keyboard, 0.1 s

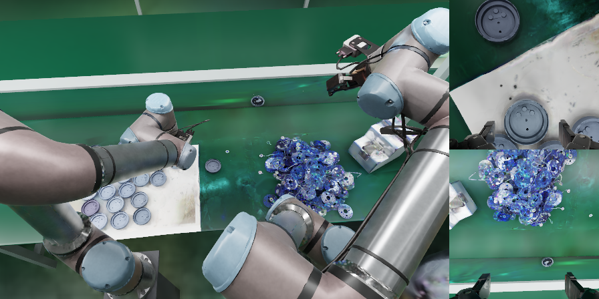R 335 535 555, -7 88 46, -100 -4 -8, 88. L -201 904 570, 0 100 0, -41 0 -91, 79. Camera 945, 0 83 56, 100 0 0

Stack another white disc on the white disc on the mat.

L> f4 x1
